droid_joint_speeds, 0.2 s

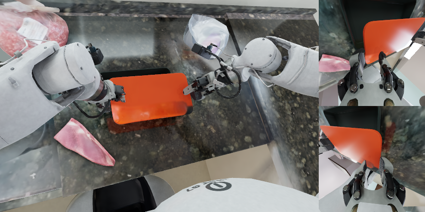R joints 23 -31 -37 -102 48 17 47, 383 -187 96, 0 51 -86, 0 -86 -51, 37. L joints 23 -48 -17 -101 -26 42 -51, 386 56 97, 1 -51 -86, 2 -86 51, 37. Camera 176 172 710, 26 -36 -90, -23 -92 30

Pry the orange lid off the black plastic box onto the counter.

[0.10, 0.36, -0.11, -0.35, -0.19, 0.05, 0.00, 0.70, 0.16, 0.03, -0.03, -0.35, -0.04, 0.23, 0.24, 0.70]
